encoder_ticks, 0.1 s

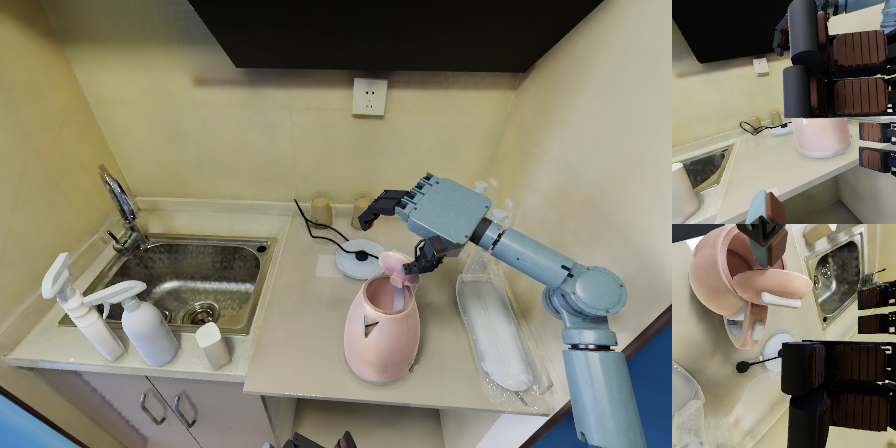R joints 131 -90 -87 -80 75 55 -71, 478 -109 297, 20 13 -97, -87 -44 -23, 92, tips -78 -58 119, -100 -163 117, -76 -175 113, -14 -81 61, 6 -92 53. L joints -56 -83 -70 122 -67 -60 -10, 225 60 111, 97 15 -17, 17 -98 8, 94, tips -76 62 115, -96 168 113, -72 181 110, -12 82 60, 8 92 53. Torso joints 191. Base. Camera 57 1 686, 78 0 -63, 0 -100 0
3536,1020,1057,1138,2901,2679,1244,92,-78,-58,119,-100,-163,117,-76,-175,113,-14,-81,61,6,-92,53,1408,1106,1247,3438,1287,1366,1937,94,-76,62,115,-96,168,113,-72,181,110,-12,82,60,8,92,53,191,0,0,2048

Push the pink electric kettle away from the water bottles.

3550,1020,1059,1125,2882,2688,1274,93,-78,-58,119,-100,-162,117,-76,-174,113,-14,-81,61,6,-92,53,1408,1106,1247,3438,1287,1366,1937,96,-75,63,115,-95,168,113,-71,180,110,-12,82,60,8,92,53,191,0,0,2048
